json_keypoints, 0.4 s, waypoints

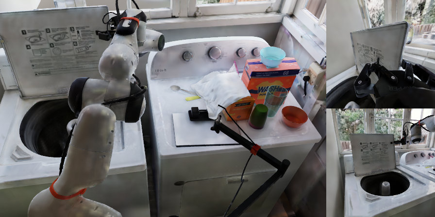R 877 -80 299, 68 72 -16, 70 -70 -15, 69. Camera -328 -174 973, 69 -11 -71, -16 -99 1
{"arm": {"points": [795.3, -166.2, 318.1, 845.4, -49.2, 305.7, 907.8, -110.9, 292.6]}}

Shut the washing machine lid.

{"arm": {"points": [748.9, -172.8, 306.7, 783.7, -51.6, 305.7, 848.0, -94.9, 305.3]}}
